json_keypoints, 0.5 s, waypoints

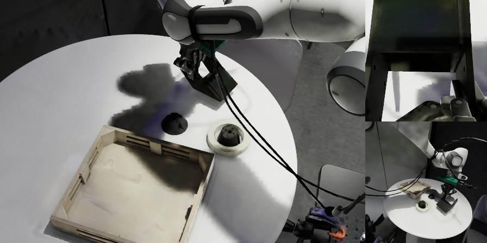R 605 -352 86, -4 1 -100, 38 93 -1, 6. Camera 385 450 884, 19 -61 -77, -95 -30 0
{"arm": {"points": [608.9, -353.1, 205.6, 599.7, -364.1, 85.8, 609.5, -339.9, 85.6]}}

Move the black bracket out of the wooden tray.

{"arm": {"points": [607.0, -352.4, 182.3, 601.7, -361.8, 62.3, 608.6, -342.6, 62.2]}}
